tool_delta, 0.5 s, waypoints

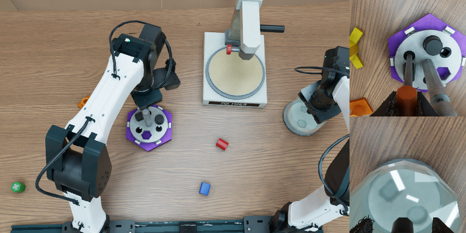R 414 826 315, 19 98 9, 43 0 -90, 49. L -77 764 319, -1 100 0, 46 0 -89, 14. Camera 903, 1 94 33, 100 -1 0

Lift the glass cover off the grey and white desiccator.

R500500500500500500501 L495506523496493450486
